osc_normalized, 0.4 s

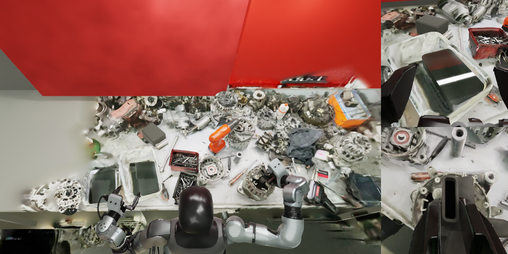R 231 -304 203, 49 38 -78, 58 -81 -3, 16. L 154 287 183, 90 -32 -29, -33 -94 4, 82. Camera -81 43 1098, 52 -1 -85, 2 -100 2

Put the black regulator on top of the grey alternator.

[-0.006, -0.021, -0.033, 0.000, 0.007, -0.005, 1.00, 0.000, 0.000, 0.000, 0.000, 0.000, 0.000, -1.00]
